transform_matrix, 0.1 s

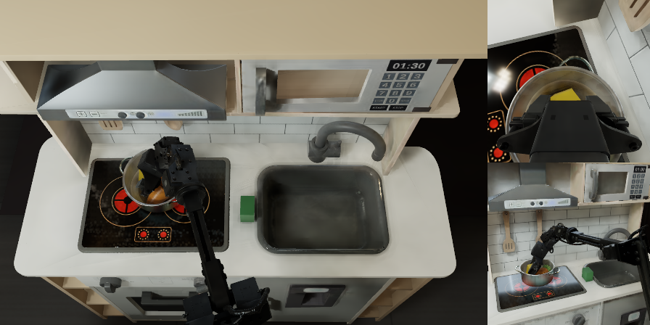R 417 172 46, 23 48 -85, 94 -35 6, 38. Camera 0 2 869, 46 -1 -89, -6 -100 -2
matrix: 0.265 0.937 0.229 0.417 0.804 -0.346 0.483 0.172 0.532 0.056 -0.845 0.046; gripper: 0.038

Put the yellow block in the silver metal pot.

matrix: 0.262 0.940 0.220 0.417 0.808 -0.338 0.483 0.176 0.528 0.051 -0.848 0.044; gripper: 0.000
